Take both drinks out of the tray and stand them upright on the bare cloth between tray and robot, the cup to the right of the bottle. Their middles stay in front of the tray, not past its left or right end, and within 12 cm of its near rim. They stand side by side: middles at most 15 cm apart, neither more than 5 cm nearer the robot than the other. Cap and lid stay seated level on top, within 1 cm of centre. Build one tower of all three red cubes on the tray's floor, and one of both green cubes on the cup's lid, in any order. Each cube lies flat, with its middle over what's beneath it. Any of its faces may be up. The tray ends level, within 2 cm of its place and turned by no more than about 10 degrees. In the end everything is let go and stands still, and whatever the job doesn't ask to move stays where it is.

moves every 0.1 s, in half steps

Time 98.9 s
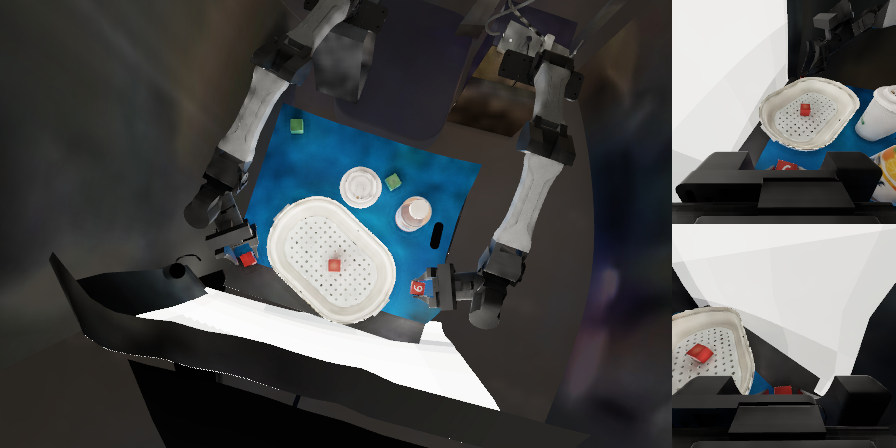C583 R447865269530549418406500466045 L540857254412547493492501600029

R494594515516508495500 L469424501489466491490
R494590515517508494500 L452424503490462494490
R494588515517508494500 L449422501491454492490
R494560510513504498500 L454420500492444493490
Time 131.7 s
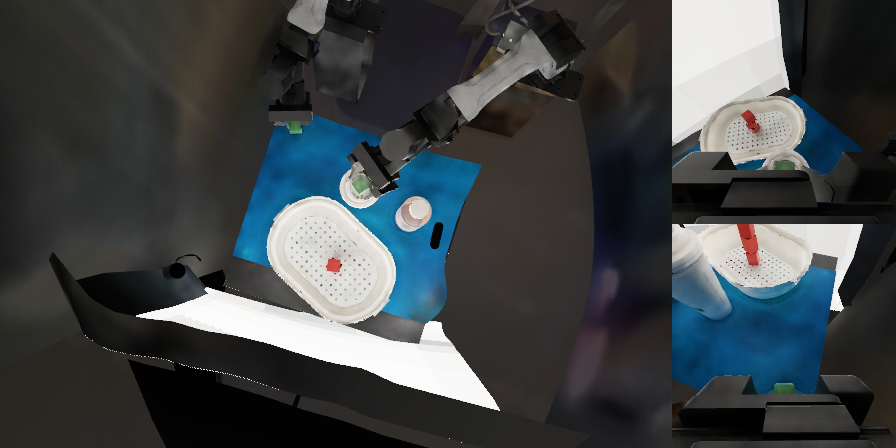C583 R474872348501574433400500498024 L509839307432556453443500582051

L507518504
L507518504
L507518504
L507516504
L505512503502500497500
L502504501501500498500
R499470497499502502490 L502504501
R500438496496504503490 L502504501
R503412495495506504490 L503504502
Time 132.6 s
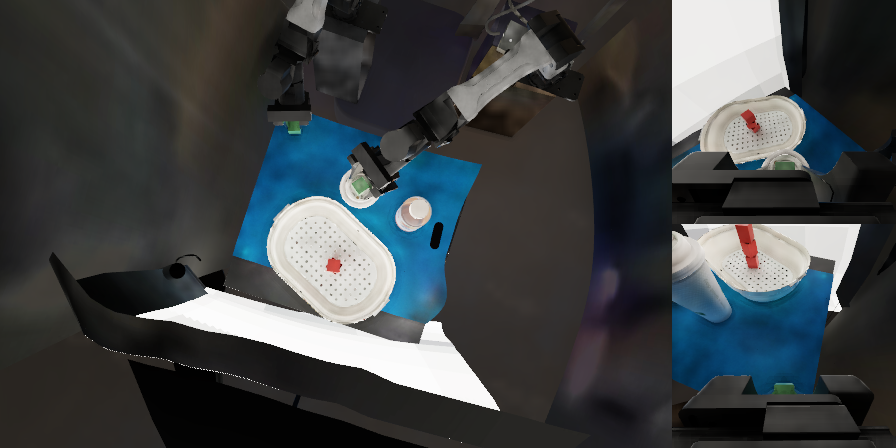C583 R473867347500573432400499499024 L509839307432556453443500582050

R505426498496504503490 L503504502
R532422493499500497490 L515462513499500502500
R556424490506496494490 L527420525495500504500
R575428480511494492490 L548418536498500503500
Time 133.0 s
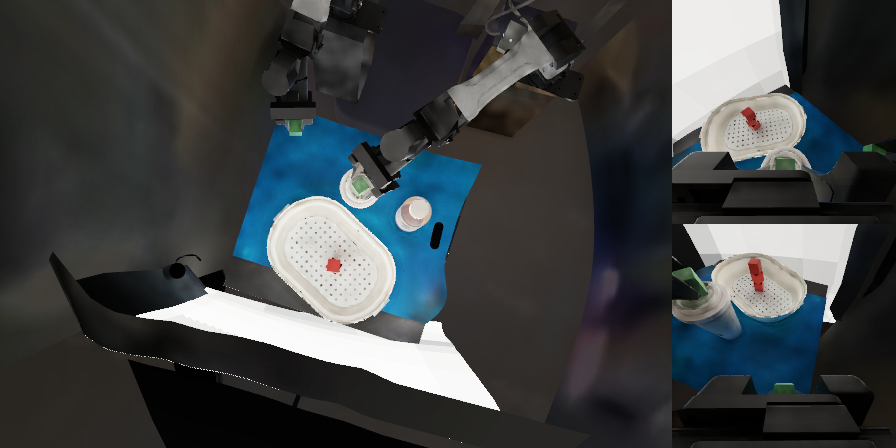C583 R477854342500571429400497497024 L510839308433558453443500582050

R577432474511494492490 L563414547498500503500
R559454485514498492490 L560426548498502503500
R551468492516500493490 L564456554
R550474494518500492490 L565482560505506498500
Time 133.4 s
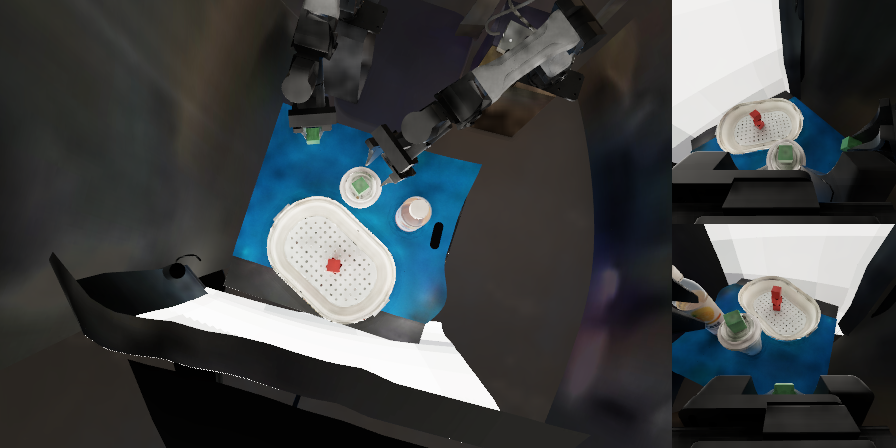C583 R486842335505570429400498492024 L518829313432555452443500582050

R555468488517498494490 L570492567506508497500
R541476493514500496490 L550484554504506500500
R539472492511500497490 L549472551503506504500
R541474493514500496490 L551472552502506505500
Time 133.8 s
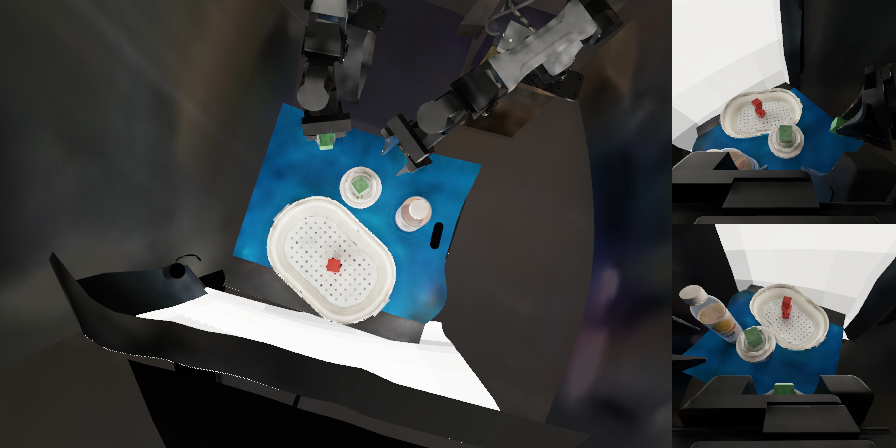C583 R493835330507571430401499489024 L526829319433558453443501582050

R551462483514498496490 L564478561502506505500
R540474490511498497490 L549480551503506504500
R537474491510498499490 L546478549500508504500
R539476492513498498490 L549482548499510502500
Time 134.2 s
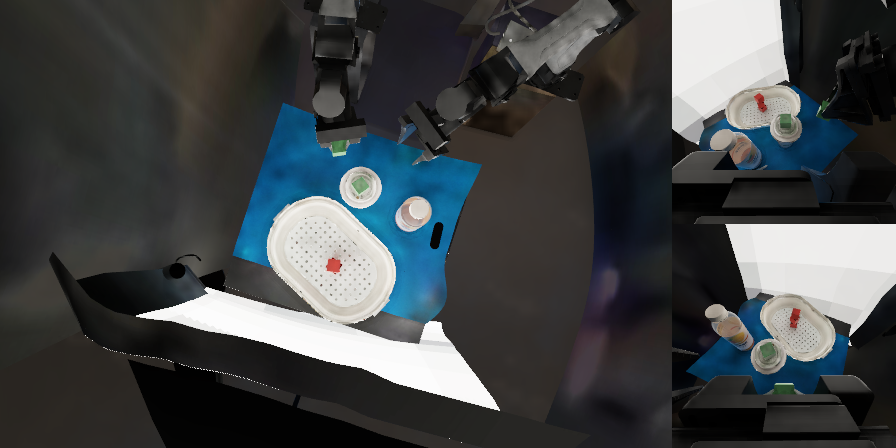C583 R500827325510571431401499486024 L534828324433557453443501582050

R549466479513498498490 L563490556498510499500
R541476489510498499490 L547486547499510502500
R536492486510498499490 L541484537498506503500
R529508484513498498490 L536486530500504504500
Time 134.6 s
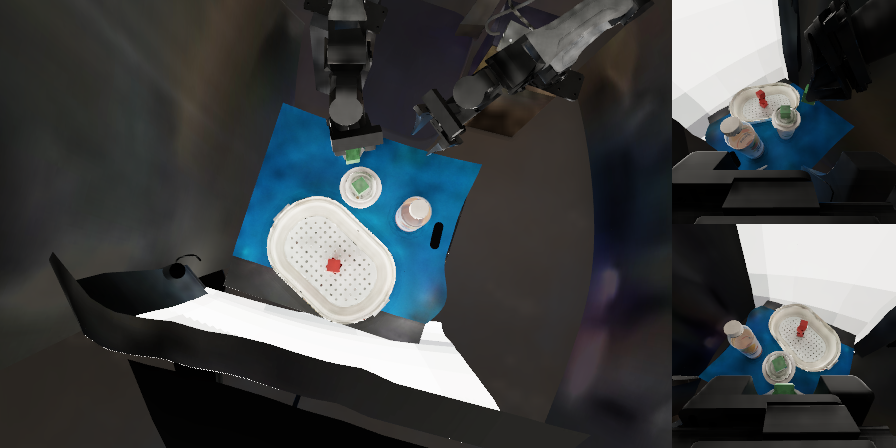C583 R507820319512571431402499482024 L541826328432556453444502583050

R531514474513496498490 L540492527501502503500
R525514484510496499490 L533492523
R516520493507498499490 L527490525
R509524496505500498490 L524492523
